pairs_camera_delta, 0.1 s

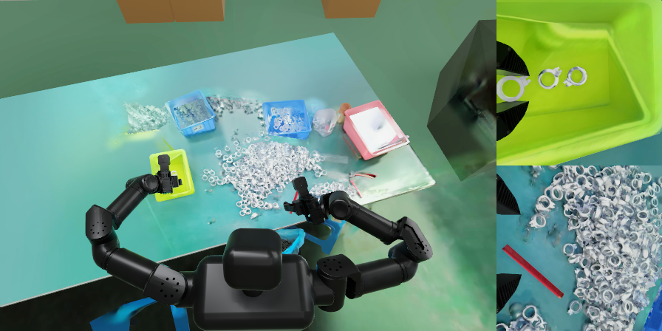R 202 161 1230, -19 -1 98, 92 -34 18, 65. L -370 91 1394, -4 10 99, 99 -14 5, 28. Camera 1307, -2 -49 -87

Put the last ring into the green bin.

R: position x=+0 y=+0 z=+0 rotation rx=+0.0 ry=+0.1 rz=+0.0 grip=+1 | L: position x=-4 y=+5 z=+13 rotation rx=-0.3 ry=-0.8 rz=-0.7 grip=-28
